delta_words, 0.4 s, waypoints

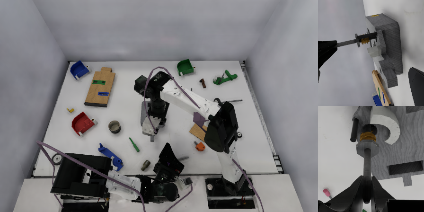R 14 714 405, 1 100 -3, -96 2 27, 8. L 38 758 241, 43 24 87, -16 97 -18, 92. Camera 852, 1 85 53, 100 -1 0

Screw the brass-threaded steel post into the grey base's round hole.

R up 18 away 1 tipaway 1 ccw 1 tipleft 1 close 8 L right 0 tipaway 0 open 1
